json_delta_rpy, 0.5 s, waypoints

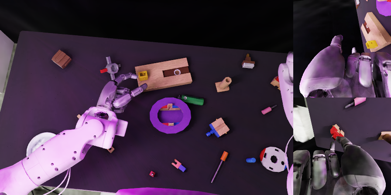R 606 -425 90, -19 -29 -94, -84 54 0, 14, tips -43 -83 196, -40 -104 195, -24 -78 97, -4 -79 90, 16 -86 80. L 489 101 166, 48 -85 -23, 58 50 -64, 59, tips -51 67 197, -50 137 198, -24 82 99, -5 83 92, 16 87 82. Camera 238 50 953, 26 3 -97, 11 -99 0

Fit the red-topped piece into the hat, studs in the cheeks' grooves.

{"right": {"position": {"x": -1.8, "y": -5.0, "z": -26.4}, "rotation": {"roll": 0.4, "pitch": 0.0, "yaw": -0.4}, "grip": 0.24, "thumb": {"thumb_x": -1.5, "thumb_y": 2.7, "thumb_z": 1.2}, "index": {"index_x": -1.2, "index_y": -3.5, "index_z": 1.4}}, "left": {"position": {"x": -0.1, "y": -0.1, "z": 0.2}, "rotation": {"roll": 0.1, "pitch": 0.0, "yaw": 0.0}, "grip": 0.62, "thumb": {"thumb_x": 0.1, "thumb_y": 0.3, "thumb_z": 0.0}, "index": {"index_x": 0.2, "index_y": -0.5, "index_z": 0.0}}}
